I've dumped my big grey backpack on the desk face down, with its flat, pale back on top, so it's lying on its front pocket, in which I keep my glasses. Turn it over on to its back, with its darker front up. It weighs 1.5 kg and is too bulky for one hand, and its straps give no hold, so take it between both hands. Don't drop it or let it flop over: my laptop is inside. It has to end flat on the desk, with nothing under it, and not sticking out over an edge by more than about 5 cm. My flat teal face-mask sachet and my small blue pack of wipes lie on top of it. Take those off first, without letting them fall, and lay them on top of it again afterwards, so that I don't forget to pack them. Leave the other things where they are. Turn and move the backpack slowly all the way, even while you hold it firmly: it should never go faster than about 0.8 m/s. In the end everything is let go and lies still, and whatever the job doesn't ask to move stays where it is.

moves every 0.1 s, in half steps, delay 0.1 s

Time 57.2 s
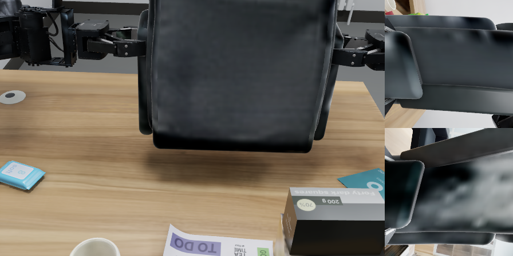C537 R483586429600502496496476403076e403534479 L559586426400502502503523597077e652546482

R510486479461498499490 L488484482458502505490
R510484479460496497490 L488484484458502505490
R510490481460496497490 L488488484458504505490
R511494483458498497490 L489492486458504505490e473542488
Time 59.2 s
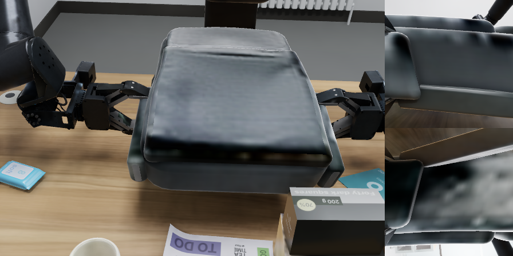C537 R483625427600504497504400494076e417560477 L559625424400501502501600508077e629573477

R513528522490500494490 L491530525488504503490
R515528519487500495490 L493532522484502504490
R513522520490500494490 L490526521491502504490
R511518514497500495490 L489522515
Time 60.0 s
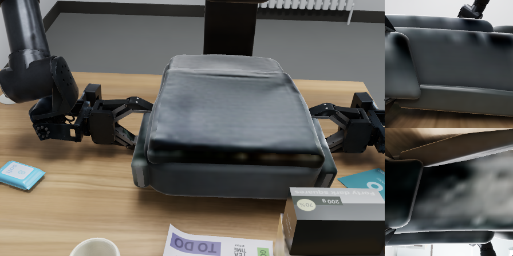C537 R483636432600504496504400504076e420565478 L559635429400502503501600497077e627576479

R510504500 L490506502
R512504499 L490508502
R512500497 L490506500
R512500497 L490508500
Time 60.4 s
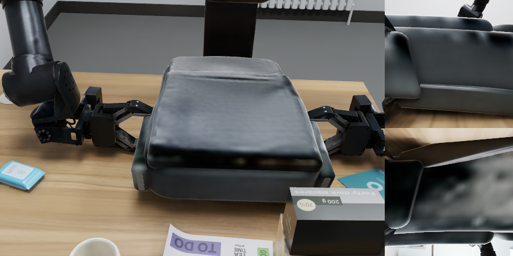C537 R483638432600503496503400503076e422567477 L559637429400501503501600498077e625576478

R511502495 L490510500
R511502495 L490508502
R511500495 L490506502
R512500497 L491506504
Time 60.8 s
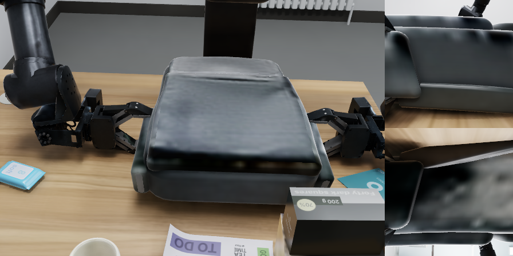C537 R483638432600501496501400503076e423567477 L559638429400499503499600498077e624577477

R512500497 L491506504
R512500497 L491506504
R512500497 L491506504
R512500497 L491506504
R512500497 L491506504
R512498497 L491506504
R512498497 L491506504
R512500497 L491506504
R512500497 L491506504
R512500497 L491506504
R512500497 L491506504
R506502499498498498514 L497504505498502500514
R500504498498498498512 L503504503498502500511
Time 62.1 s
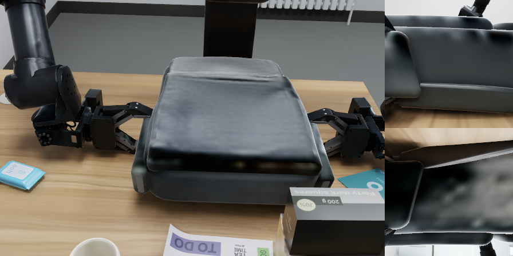C537 R483638432600501496501400503077e423567477 L559638429400499503499600497077e625576477

R491504498499500504510 L513506503499502496509
R480506500500500510500 L521506501500500490500
R462506504502500516500 L535506502500500484500
R454504504500500518500 L544504502500500482500
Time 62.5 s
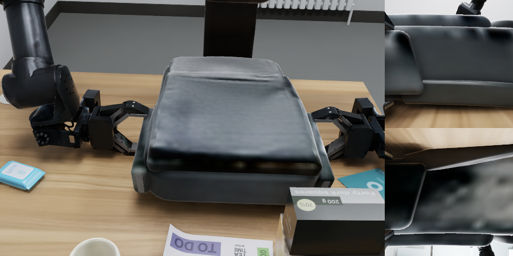C537 R481639432600504497504400503086e422566476 L561638428400503503503600496086e626575477

R456494496493492522500 L540496497491508477500
R465486489485484526500 L533490493484518475500
R469478482481480527500 L530486487482522473500
R467478483481480527500 L529484485482520473500
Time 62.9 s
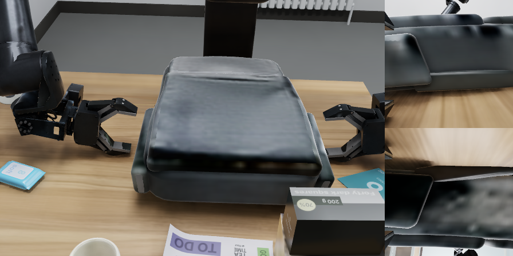C537 R473638431597524505524404512087e416558476 L570637427403522511521597486087e633570477

R467480481481480527500 L529486485480520474500
R467482481481480527500 L529490485479522472500
R467484481481480527500 L528494486482522473500
R467486483481480527500 L527496484482520473500
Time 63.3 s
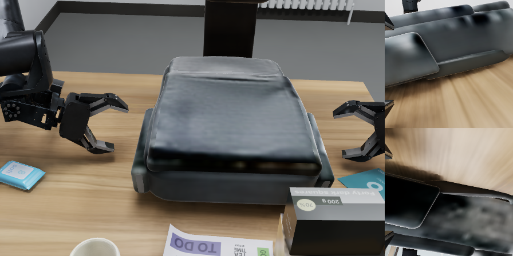C537 R466636428588544514539413529087e411550475 L575635424412542520535588469087e637564474

R459488481481480527500 L523502485481520471500
R452492480481480527500 L521504485480522474500
R448496479481480527500 L519506485480522474500
R448500479483480526500 L519508485482520473500
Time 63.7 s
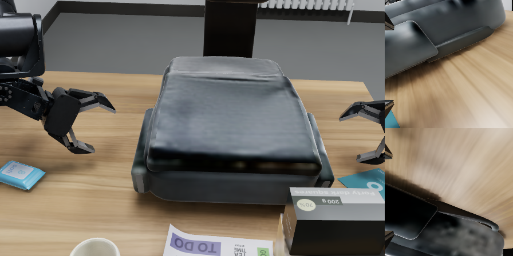C537 R457636425575563520550426546087e409544473 L580636420425562525545574451087e639560471

R448502479483480526500 L517508486482520473500
R448502479481480527500 L519512483482522473500
R448502479481480527500 L519512483482522473500
R448502479481480525500 L517514484482520473500
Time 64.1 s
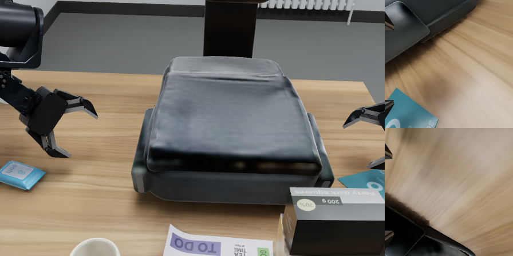C537 R446637421557579521555444562087e407540472 L584638416443578525550557435087e639558468

R448502479481480525500 L517514484482520473500
R447502481483480526500 L519514485482522473500
R449502481483480526500 L517512484482522473500
R450502480483480526500 L515514484482520473500
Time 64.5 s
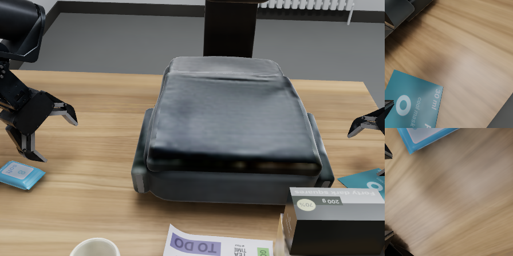C537 R434639417537591517554464576087e406537472 L588641412462591520549538421087e638556465

R449502483483480526500 L515514484482522475500
R451504482483480526500 L513514487482522475500
R471502490489488515500 L506508492488512484500
R478500493490490512500 L503506495491512488500
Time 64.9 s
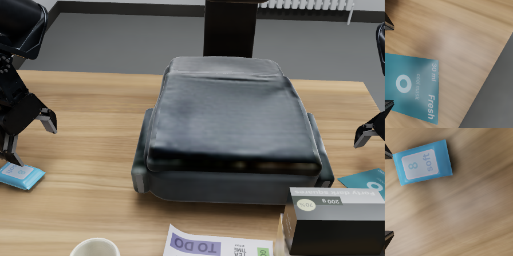C537 R425640414520597511549481585087e405534473 L591643409479597513543521412087e638555463

R467502491489488515500 L512510489488514484500e498486484
R469502491491488514500 L508510492490512484500e498484480
R483500496496492509500 L507504494493508489500
R489500496495494507500 L505504497494506491500
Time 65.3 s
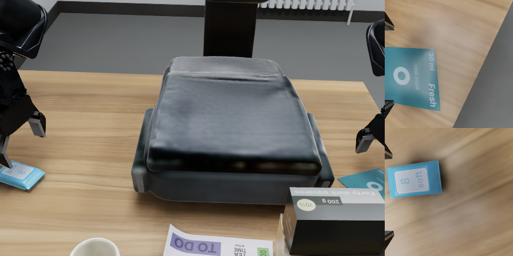C537 R420640412510599506544490589087e405534474 L593645407489599507538511408087e637553461

R485502495494494508500 L505506497494508491500
R483502498495494507500 L503506497496508493500
R487500497497494507500 L503504497496506493500e499486486
R489500496495494507500 L503504497496506493500e499484486
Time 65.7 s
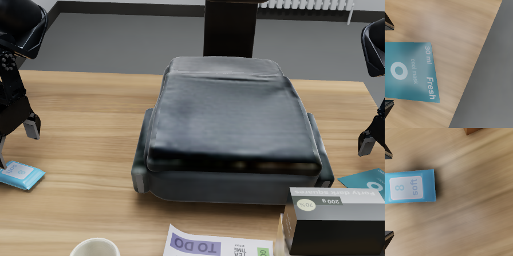C537 R416641411503600503540496592087e404533474 L594646407495600504534505406087e637553459

R489500496495496505500 L507502494494506493500
R487502499497496505500 L505504495494506493500
R489500498497496505500 L502504500497504495500
R496500499
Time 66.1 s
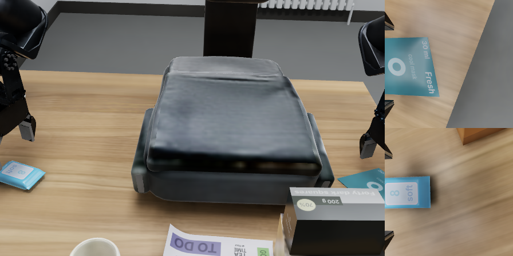C537 R414641410499600500537501593087e404533474 L595646405499600501532501405087e636551458

Le501492494
Le501492494
hold
hold
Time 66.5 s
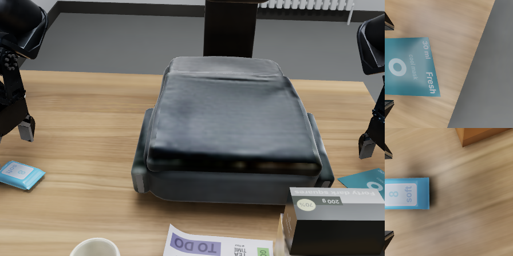C537 R414641410499600499537501593087e404533474 L595646405500600500531500405087e636550457

hold
hold
hold
hold
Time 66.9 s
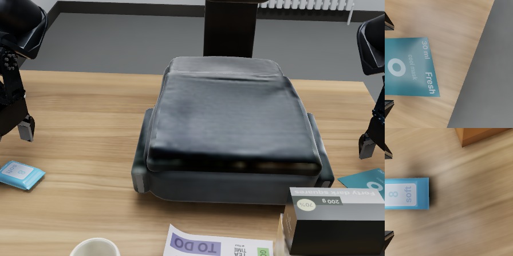C537 R414641410499600499537501593087e404533474 L595646406500600500531501405087e636550457

hold
hold
R502520500 L502518500500500500520
R503536497 L504534499500500500520
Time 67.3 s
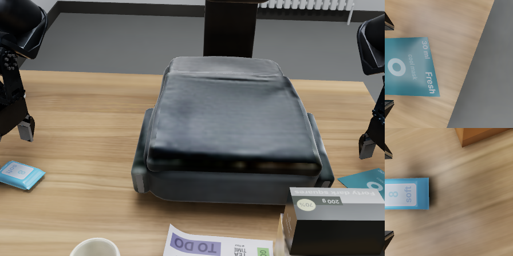C537 R414641409499600498537502593087e405533474 L595647405499600500531500405092e636551457

R505544503 L501540506502500500514
R504540507 L499532506
R504532507504500499500 L499526504
R504520507 L501516504
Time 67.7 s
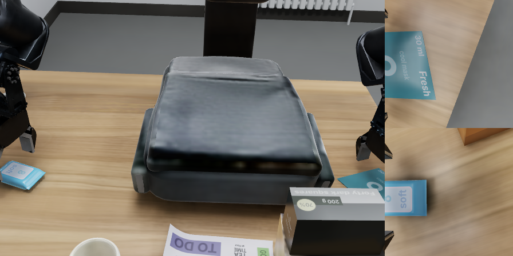C537 R414648408499600499537502593087e406536471 L595653405499600500531500405107e634553457

R504518507 L499514504
R502520508 L498514502
R502522508 L498516502e494498493
R502520508 L498514502e496496493
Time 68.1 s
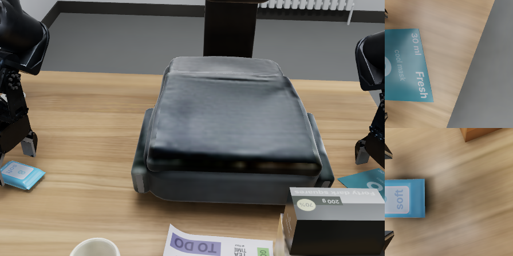C537 R414650408499600499537501593087e408537470 L595656406499600501532501405107e633554457

R504520507 L500510498
R504520507 L498510498
R504516509 L498508502
R504510509 L497504505
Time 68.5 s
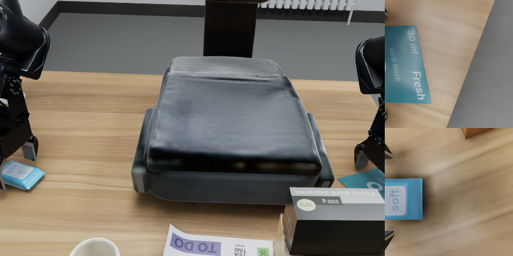C537 R414652408499600499537501593087e408538469 L596657405500600500531500405107e633554456

R504508507 L497504505
R504506507 L498504502
R502506508 L497502505
R502506508 L497502505
R501506506 L498502502
R502504502
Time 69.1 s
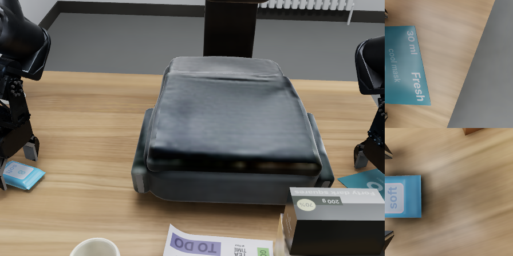C537 R414653409499600500537501593087e409539469 L595658405500600500531500405107e633554456

hold
hold
hold
hold
R500500500500500498460 L500500500500500500477
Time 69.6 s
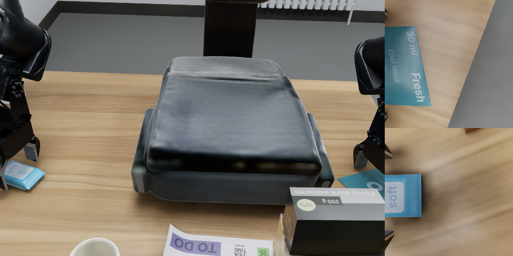C537 R414653409499600500537500593087e409539469 L595658405500600500531501405107e633554456

R500500500500500498460 L500500500500500500477
R496500501500500500468 L500500500500500500483
R498498500500500500487 L499502506500500500493
R498498500500500500492 L499502506500500500493
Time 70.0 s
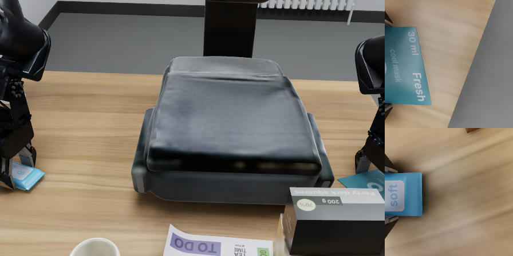C537 R415653409500600500537500593052e409539469 L595657405500600500531500405091e633554456

R498500500500500500493 L499502506500500500493
R500500500500500500493 L501504506
L501504506
L499504506
L499504506
L499504506
L499504506
L499504506
L499504506
L499504506
L499504506
L499504506
L499504506
L501504506
L499504506
R500452500 L499466506
R500406500 L501430506
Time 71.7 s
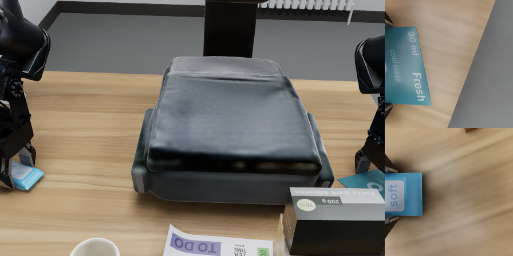C537 R415651411500600502537499593052e407536471 L595656406500600501531501405091e634552456

R497378486 L502406491
R498376484 L501400487
R499376486 L499400488
R501376485 L500400490
